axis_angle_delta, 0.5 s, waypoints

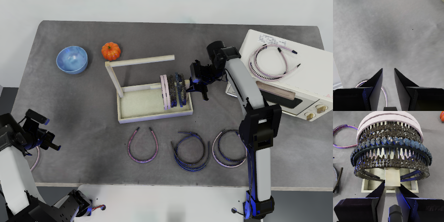R 438 -72 95, -10 64 -76, 99 14 -1, 15. L 245 435 112, 44 1 -90, -42 -88 -22, 21. Camera 4 0 929, 38 1 -93, 1 -100 -1

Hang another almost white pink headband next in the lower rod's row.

right position: 0.0 0.0 0.0; rotation: 1.00 -0.01 0.09 0.1; gripper: 0.0
left position: -6.1 7.8 -1.1; rotation: -0.23 0.66 0.71 37.9; gripper: 2.3
